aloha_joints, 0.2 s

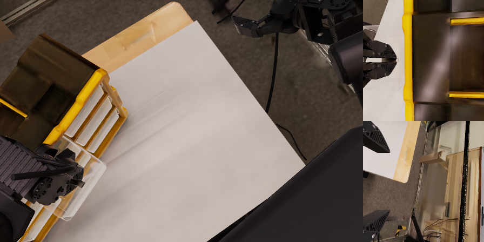R joints 11 -9 -17 -117 6 46 37, 475 -324 196, 77 24 -59, 28 -96 -2, 108. L joints -72 65 -90 -130 159 0 78, 326 186 265, 2 -4 -100, 40 -91 5, 11. Camera 159 58 969, 20 -13 -97, -55 -83 0
[-1.252, 1.137, -1.572, -2.273, 2.775, 0.008, 1.365, 0.10, 0.196, -0.164, -0.298, -2.050, 0.103, 0.802, 0.649, 1.00]

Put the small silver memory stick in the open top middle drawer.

[-1.277, 1.131, -1.615, -2.264, 2.768, 0.000, 1.347, 0.00, 0.196, -0.164, -0.298, -2.050, 0.103, 0.802, 0.649, 1.00]
